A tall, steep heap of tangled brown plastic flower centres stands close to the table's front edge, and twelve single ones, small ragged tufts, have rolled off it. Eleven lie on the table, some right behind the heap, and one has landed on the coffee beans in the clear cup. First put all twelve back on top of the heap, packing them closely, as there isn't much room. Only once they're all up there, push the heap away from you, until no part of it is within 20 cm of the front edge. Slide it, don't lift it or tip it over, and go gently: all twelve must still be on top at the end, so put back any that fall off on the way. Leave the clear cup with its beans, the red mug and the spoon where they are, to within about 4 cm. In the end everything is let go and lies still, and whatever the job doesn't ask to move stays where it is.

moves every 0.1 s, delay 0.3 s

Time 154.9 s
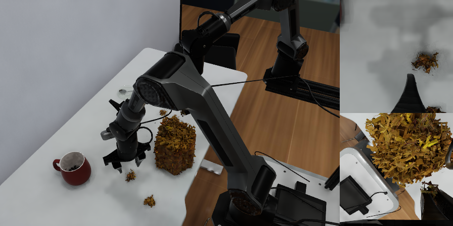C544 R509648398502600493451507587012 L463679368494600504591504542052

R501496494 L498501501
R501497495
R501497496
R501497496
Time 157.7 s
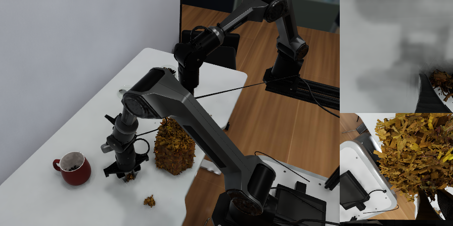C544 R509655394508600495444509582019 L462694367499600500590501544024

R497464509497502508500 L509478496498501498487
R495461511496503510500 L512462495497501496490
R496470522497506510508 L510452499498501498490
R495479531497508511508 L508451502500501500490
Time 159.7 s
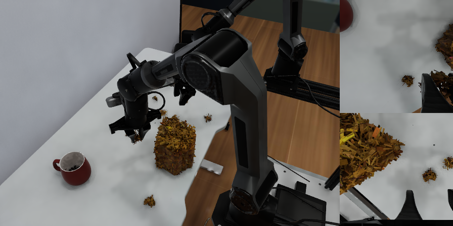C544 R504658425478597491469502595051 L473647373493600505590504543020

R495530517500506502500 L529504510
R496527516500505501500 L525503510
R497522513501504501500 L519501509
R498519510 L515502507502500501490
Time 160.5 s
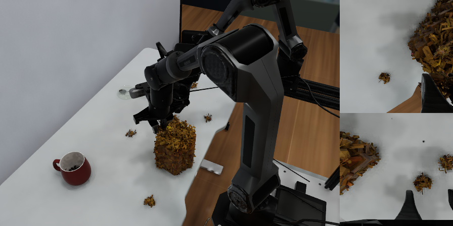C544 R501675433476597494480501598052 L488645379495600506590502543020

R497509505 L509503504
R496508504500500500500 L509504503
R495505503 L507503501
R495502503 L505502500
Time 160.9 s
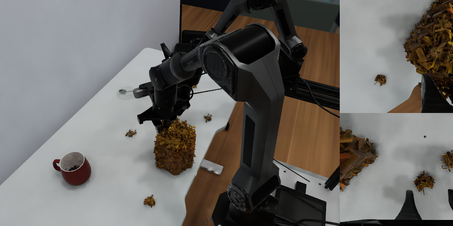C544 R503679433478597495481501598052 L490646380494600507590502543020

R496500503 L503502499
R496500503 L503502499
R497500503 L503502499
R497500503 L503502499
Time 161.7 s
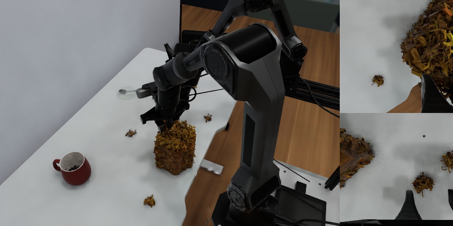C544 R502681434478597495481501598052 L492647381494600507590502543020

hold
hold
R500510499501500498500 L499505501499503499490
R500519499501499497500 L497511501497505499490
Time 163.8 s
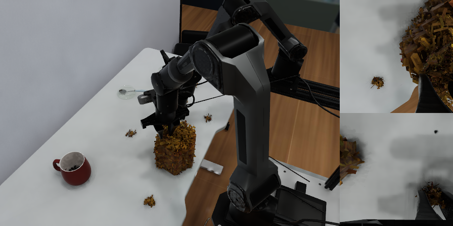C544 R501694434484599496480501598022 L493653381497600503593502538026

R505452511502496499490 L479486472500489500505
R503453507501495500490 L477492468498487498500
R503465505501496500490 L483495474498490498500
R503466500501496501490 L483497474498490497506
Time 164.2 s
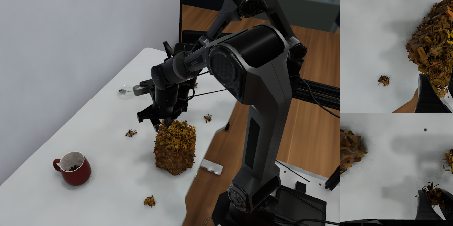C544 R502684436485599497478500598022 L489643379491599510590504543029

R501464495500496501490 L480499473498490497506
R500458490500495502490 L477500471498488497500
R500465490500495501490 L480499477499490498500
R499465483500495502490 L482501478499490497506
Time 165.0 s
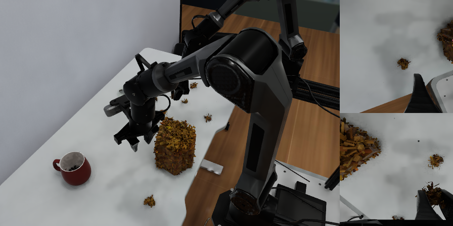C544 R501661433482598496468498595022 L475643361492600504577504564039

R499475470499496501490 L488503480499492496506
R498472465499496501490 L487503479499491496500
R499476472499497501490 L490502483499493497500
R499481471499497501490 L490502485500493498506
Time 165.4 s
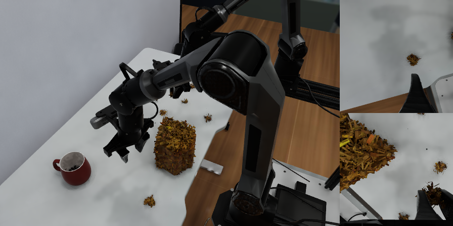C544 R500652425481598494462498593022 L470644354495600501570503571044

R498484467499497500490 L491502485500493498506
R497485461498497500490 L489502484500493497500
R499491469 L492501487500494497500
R501499469499498499490 L493501489500495498500
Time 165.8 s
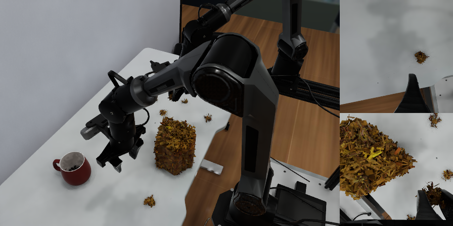C544 R498646414480598492457498590022 L466645348497600500564502577050

R501503469500498499490 L494501491501496498500
R500504468500498499490 L494501491501496498500
R500503472500497499490 L495500493501496498500
R500502480 L496500494500497499500
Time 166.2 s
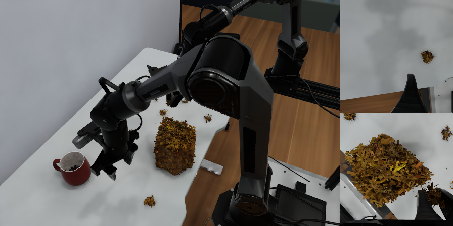C544 R497643402480597490453499588022 L463646344498600499559502580051

R500503485 L497500496
R500504489500500499490 L498500496501498499500
R500504490 L497499496
R501503491500499499490 L497499496
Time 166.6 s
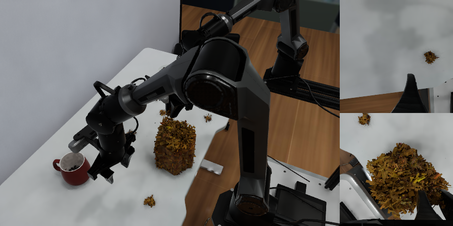C544 R497645393480597489450500586022 L462646342498600499557502582051

R501502492 L498499498500498499500
R501502493 L498499498
R501502493 L498500498
R501502494 L498500498
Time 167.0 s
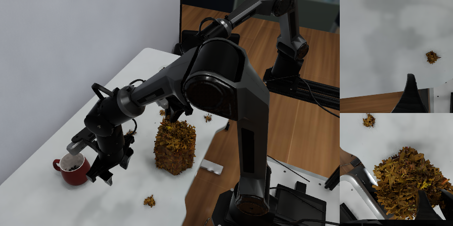C544 R497646389481597488449500586022 L461647340498600499556502583051

R501501497 L498499498
L499499498
L499499499
hold
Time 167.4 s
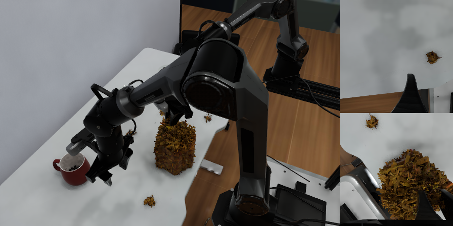C544 R496647387481597488448500585022 L461647340499600499556502583051

hold
hold
hold
hold
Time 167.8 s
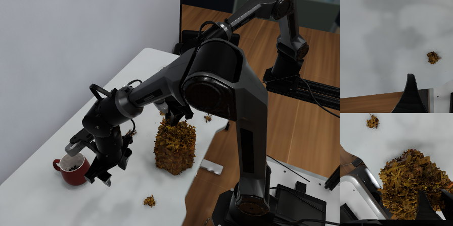C544 R497647387481598488449500586022 L460647340499600499556502583051

R500506499501498499490
R499513499502497498490
R499519500502497498490
R501522500502498497490
R500519500502498497490
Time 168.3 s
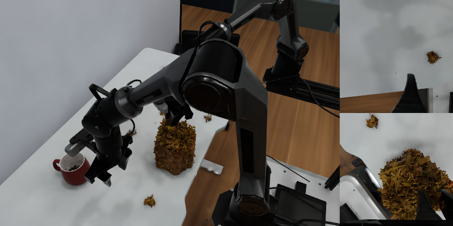C544 R497648387482598489449501586022 L461646340499600499555501583051

R499514499
R499508499
R500505499
R499503499500499500509
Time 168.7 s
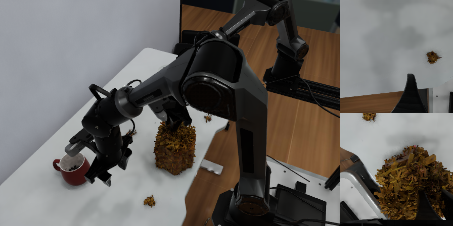C544 R497654387486599491448500585022 L461646340499600499555501583051

R499502499
R499501499500499500514
R500501499500499500505
R501497500
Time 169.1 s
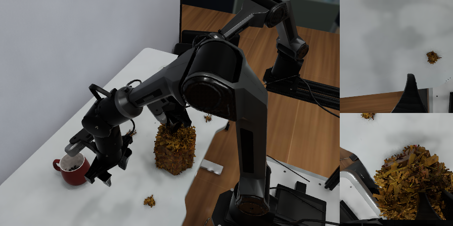C544 R497656387486599491448500585022 L461646340499600499555501583051

R502494502500499501500
R503482504499499503500 L500500509
R504470505498500504500 L500501519500502500500
R505465506497501505500 L501503532501504500500
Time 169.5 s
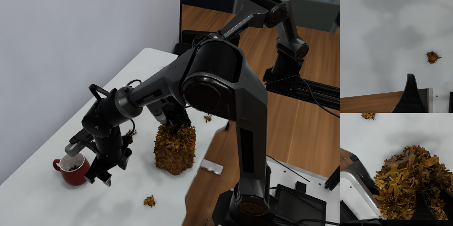C544 R497656387486599491448500585028 L461646340499600499555501583051

R505467508496502505500 L503505541501507500500
R506475509497502503500 L503505539501507500500
R511481516498505501504 L503508540501507500500
R516485523498508500500 L503510541500507501500
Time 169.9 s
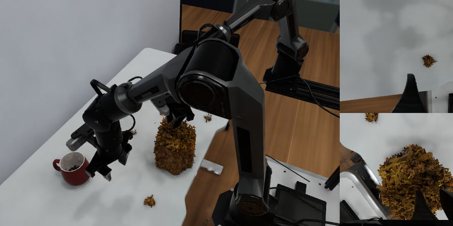C544 R498648388483598489447500585028 L460647346499600500557501582051

R521486528497510500500 L503512544501508501500
R516489522497508500500 L502509534501506501500
R517496524498509499506 L500510533501507502500
R521503527499510498506 L499512536501507502500
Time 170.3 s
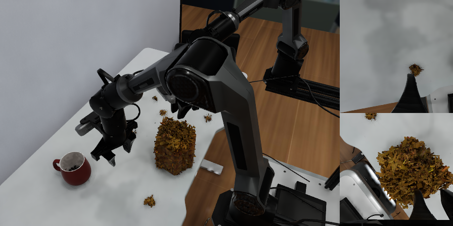C544 R503642392482598489451501587031 L461650358500600500564500577051

R526508533499512497500 L499515542501508502500
R520506527499510498500 L499512534501506502500
R518509526498510499506 L498513534501506503500
R519514526498511499506 L497515536502507503500
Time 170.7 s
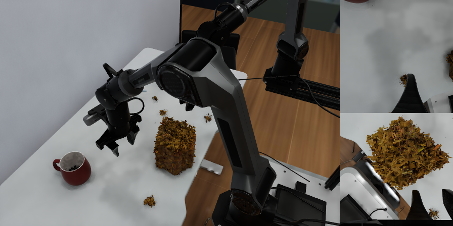C544 R510642400483598490459502591036 L462654369500600500570500572051

R521519530498512498500 L496517541502508503500
R516515524499510498500 L497513533501507503500
R515516523499510499506 L497513534501507502500
R516520524499511499506 L496514536501508502500
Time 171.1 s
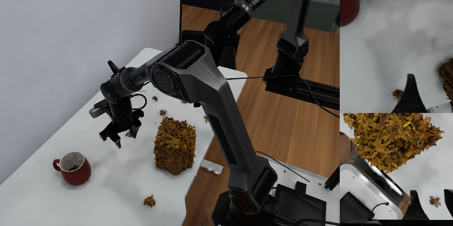C544 R517646409485599491468504595041 L461660380500600501575499567051

R518525528499512499500 L496517540501509502500
R514520523499510499500 L500513531500507502500
R513520522498511500506 L501513531500508501500
R514524522498511500506 L500513534500508501500
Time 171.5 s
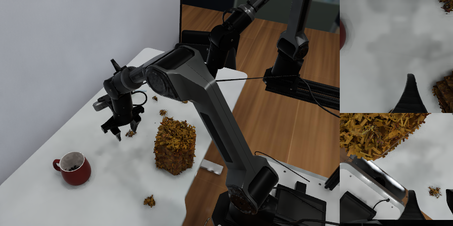C544 R523652417487599493478504597046 L459665392498600503579500562051

R516529525499513499500 L498515539500509501500
R513524520499510499500 L500511531499508501500
R513527521500511499500 L501510526499507501500
R514529522500511499500 L501508523499506501500
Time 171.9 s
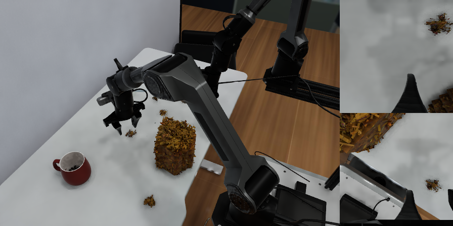C544 R528660424488599493488505599052 L458671402498600504583500556051

R514530522500511499500 L501508522499506501500
R513527520500510499500 L502506519499506501500
R510519515500507500500 L502504513499505501500
R507516511500506499500 L502504507499503501500
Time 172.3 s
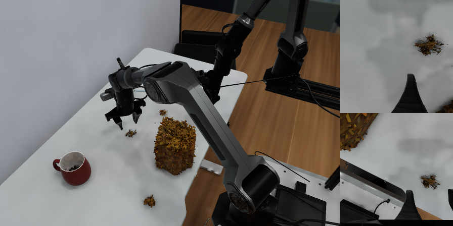C544 R531668430488599494499505600052 L458675411498600504586500552051

R506516508500504498500 L501505504
R506516507500504497500 L501505502
R506514506500503497500 L501504502
R505512506501502498500 L501503502
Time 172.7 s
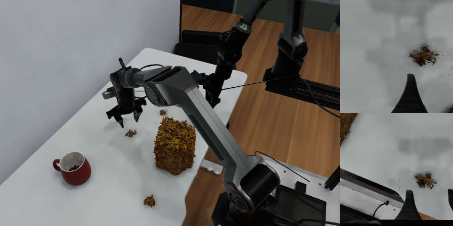C544 R534674434488599495505505600052 L458677415498600504587500549051

R504511505 L501503502
R504511505501502499500 L501503503
R504511505501502498500 L500503503
R504508505 L500501504500502501500
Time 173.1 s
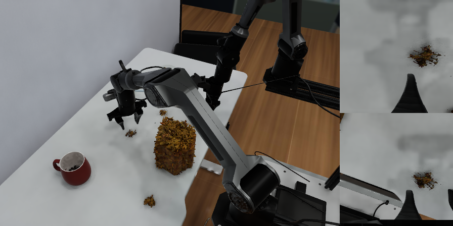C544 R535678435490599496508505600052 L458679415499600503587499549051

R503505504 L499499504
R500502503 L499498504
R500502503 L500498502
R500502503 L500498502
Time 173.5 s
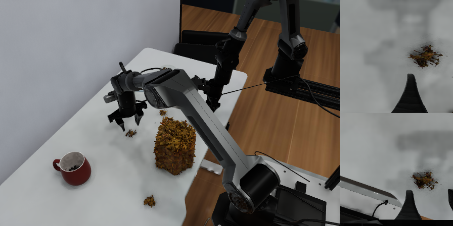C544 R536681436492600497510504599052 L459681414500600502587499549051

R500501502 L500499501
L501499501
hold
hold
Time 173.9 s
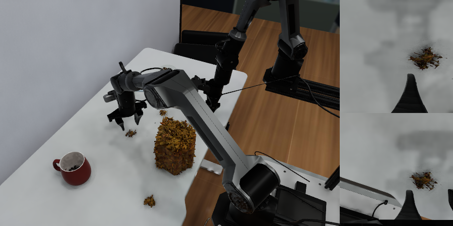C544 R536681436492600497510504599052 L458681415499600503587499549051

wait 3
L497509500
L495518499499499499500
L494526500
L494530499
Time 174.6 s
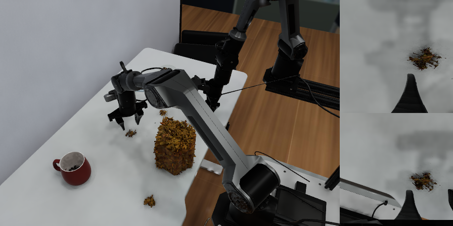C544 R536681436492600497510504599052 L459681415499600502588500548051

L495527497
L495523496
L495515497
L495511498500498500500
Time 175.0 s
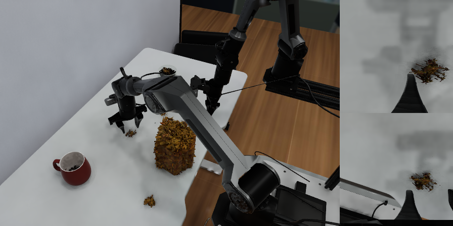C544 R536681436492600497510504599052 L458688416499600502588500547051

L495506498
L496504498
L496503498500498500468
L496503498500498500468
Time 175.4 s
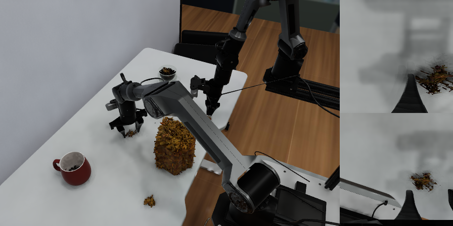C544 R536681436492600497510504599052 L458693416500600501588500547051

L496503497500498500467
L497503496500498500483
L499500496500499499490
L500496496500499499490
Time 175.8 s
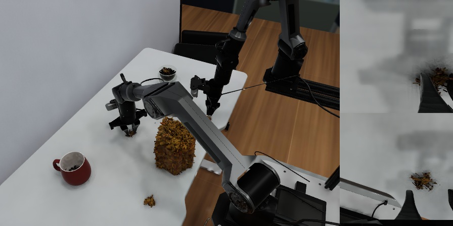C544 R536681436492600497510504599052 L458693416500600501588500547021

L503479496499499499490
L506463495
L508443495500496501490
L510431495502495502490
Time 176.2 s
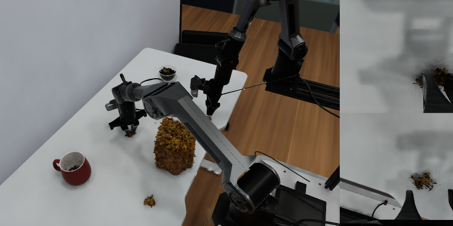C544 R536681436492600497510504599052 L457693416500600501588500548018

L516428491503494502490
L521430488503494501490
L528435481502494501490
L532440475502494501490
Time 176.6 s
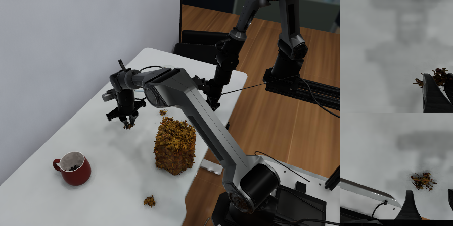C544 R536681436492600497510504599052 L458676414498600502586500552018

L539447469502494501490
L541453465503494501490
L539466467503495502490
L536477470503495502490
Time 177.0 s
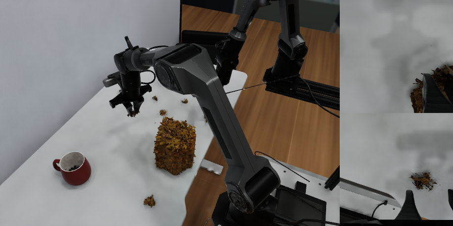C544 R536681436492600497510504599052 L466654406497600504582500558018

L534485472503496502490
L524491481503497501490
L524497481503498501490
L526502479503497501490
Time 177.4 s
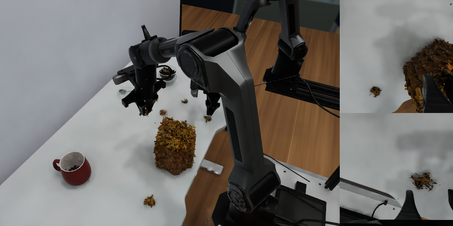C544 R536681436492600497510504599052 L478642395496600505578500563018

L530505476503497501490
L525504480502498500490
L520506485502498500490
L516507489
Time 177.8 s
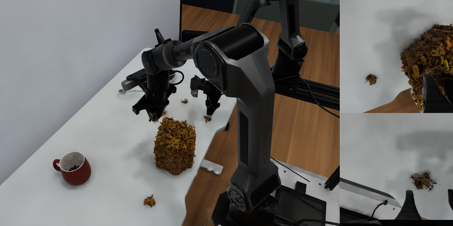C544 R536681436492600497510504599052 L486641387495600507576499565018

L515509491
L513508492502499501490
L510506494
L509505495
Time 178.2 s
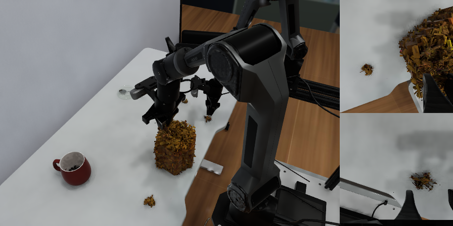C544 R536681436492600497510504599052 L492644381495600508574499567018

L508504496502499500490
L508504496
L508504496
L507503497
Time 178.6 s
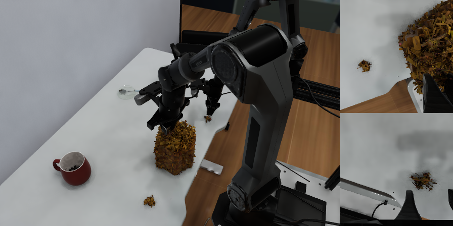C544 R536681436492600497510504599052 L495646378494599508573499568018

L506502499
L505501500
L504500501
L504500501
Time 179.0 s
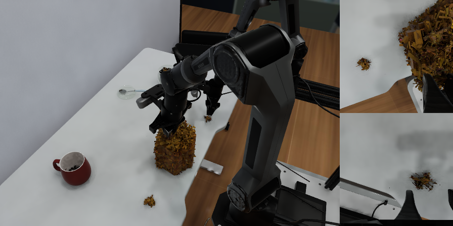C544 R536681436492600497510504599052 L496647377494599509573498568018

L503500501
L503500501
L503500500
L502500500
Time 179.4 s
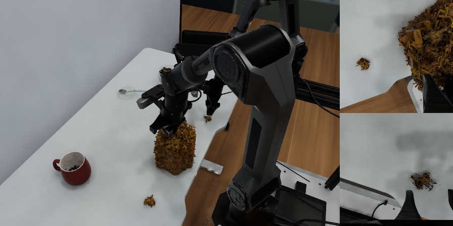C544 R536681436492600497510504599052 L496647377494599509573498568018

hold
hold
hold
R500509498500503498500 L499505501498500499490
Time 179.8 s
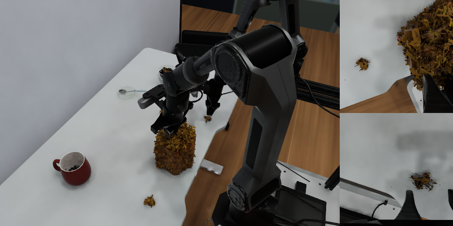C544 R536681436492600497510504599052 L497647377494599509573498568018

R500519497500506496500 L497511502497501498490
R499526496501509495500 L497518502495501497490
R496527495501511496500 L496521502494501496490
R495523495501508497500 L496518502495500497490
R495519496500504498500 L496514502496500498490
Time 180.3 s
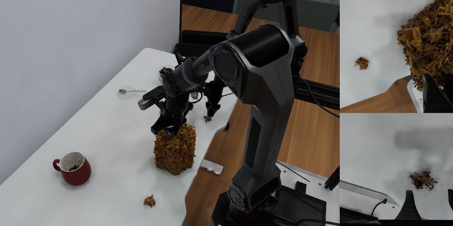C544 R537685437496600498513502599052 L497649377495600508573498568018

R494513496 L496509501
R494509496500500500500 L495506502
R494505496 L495503502499500500509
R495502496 L495502502
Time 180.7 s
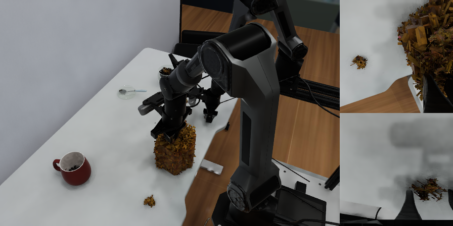C544 R538693437501600500522500598052 L498654377499600502574499568018

R495501496500500501470 L495501502500500500514
R495500496500499501470 L495501501500500500505
R496500497500499501467 L497498500501501501500
R497500497500499500482 L499494499
